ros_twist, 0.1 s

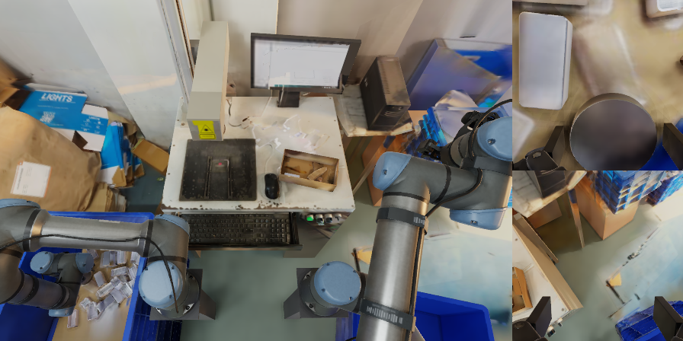R 269 -519 416, 39 -28 -88, -60 -80 -1, 87. L 118 773 -333, 0 0 -100, -68 73 0, 86. Camera -129 -2 1048, 51 -2 -86, -1 -100 2

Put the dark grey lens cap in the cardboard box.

right_twist: {linear: {x: 0.000, y: 0.000, z: 0.000}, angular: {x: 0.00, y: 0.00, z: 0.00}}
right_gripper: {position: 0.088}
left_twist: {linear: {x: 0.000, y: 0.000, z: 0.000}, angular: {x: 0.00, y: 0.00, z: 0.00}}
left_gripper: {position: 0.083}
